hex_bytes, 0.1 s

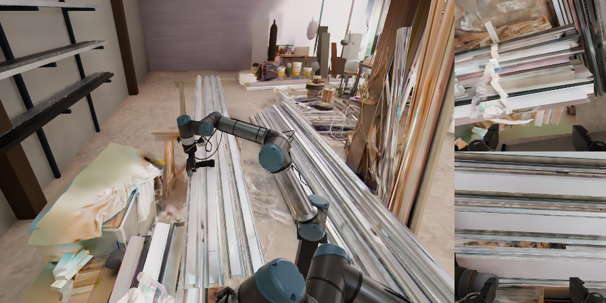R -195 799 1231, 10 99 4, 12 3 -99, 88. L -53 667 303, -49 86 12, -21 2 -98, 88. Camera 1855, 0 49 87, 100 0 0

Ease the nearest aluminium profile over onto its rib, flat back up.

7DE93280283082C7FE000800800800800800800001
